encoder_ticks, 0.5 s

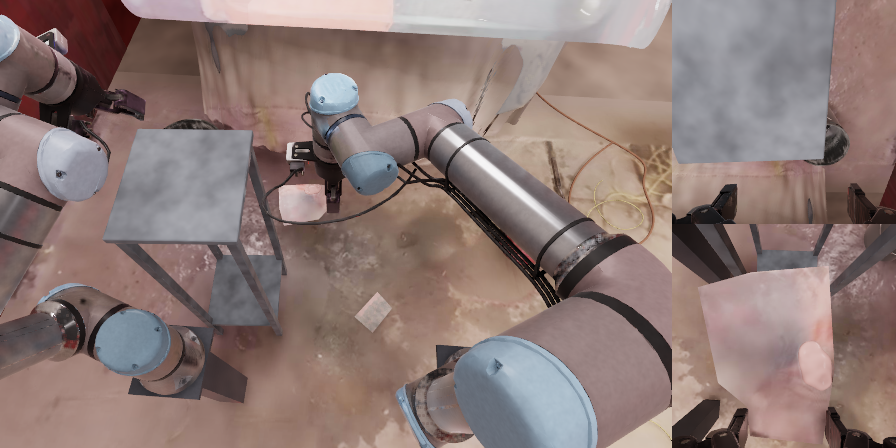R joints 119 -91 107 -107 -90 117, 342 -3 883, 1 0 -100, 100 6 0, 63. L joints 71 -125 112 -102 -80 -16, 378 410 1074, 46 2 -89, -1 100 1, 88. Camera -134 -39 1645, 47 3 -88, 7 -100 1
3408,1008,3270,834,1027,3375,63,2858,622,3324,887,1133,1861,88

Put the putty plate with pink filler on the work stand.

3571,1124,3010,998,1007,3605,53,2858,622,3324,887,1133,1861,88
